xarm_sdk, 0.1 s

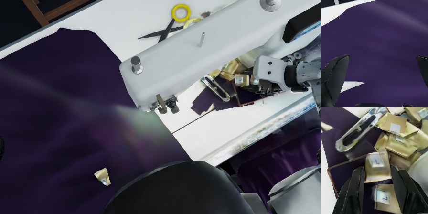R 224 -294 22, 46 52 -72, 80 -59 9, 31. L 347 294 107, 74 -28 -61, -33 -94 4, 82. Camera 108 4 723, 21 -11 -97, -47 -88 0
right.set_servo_cartesian([224.4, -293.9, 22.4, 173.2, -43.5, 58.2])
right.set_gripper_position(324)
left.set_servo_cartesian([347.1, 293.5, 107.0, 176.4, -52.0, -16.2])
left.set_gripper_position(850)

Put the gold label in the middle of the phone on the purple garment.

right.set_servo_cartesian([224.4, -293.2, 29.0, 173.8, -43.8, 57.6])
right.set_gripper_position(0)
left.set_servo_cartesian([347.2, 293.5, 107.2, 176.4, -52.1, -16.2])
